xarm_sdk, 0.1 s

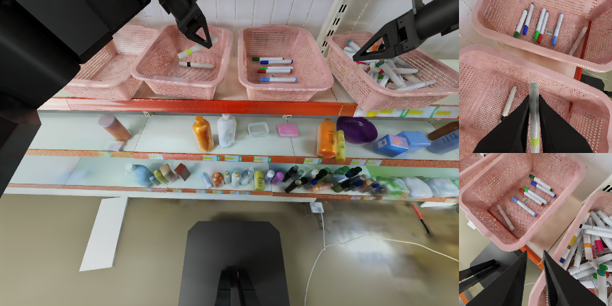R 609 -298 147, 44 42 -79, 64 -76 -5, 26. L 724 95 123, 16 -53 -84, -95 -30 1, 14. Base. Camera 218 26 338, 50 0 -87, 1 -100 0
right.set_servo_cartesian([609.2, -298.2, 147.1, -176.4, -37.3, 37.9])
right.set_gripper_position(221)
left.set_servo_cartesian([723.8, 95.4, 122.9, 179.5, -33.3, -72.3])
left.set_gripper_position(116)
base.move(0.0, 0.0, 0.0)

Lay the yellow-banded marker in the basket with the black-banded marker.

right.set_servo_cartesian([612.8, -322.3, 144.1, -183.9, -35.1, 46.9])
right.set_gripper_position(219)
left.set_servo_cartesian([732.3, 111.7, 107.0, 186.9, -29.7, -79.6])
left.set_gripper_position(0)
